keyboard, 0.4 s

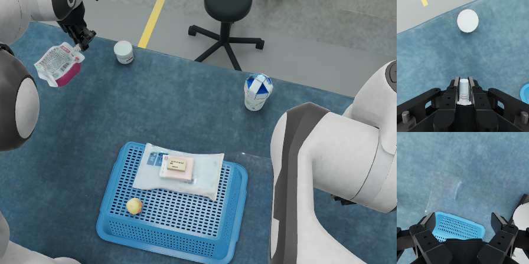R 250 732 251, 0 100 0, 12 0 -99, 82. L -297 848 637, -1 100 -2, 79 0 -61, 12. Camera 1033, 0 91 42, 100 0 0

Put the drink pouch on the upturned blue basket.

R> a1 L> d27 r4 s38 e5 x12
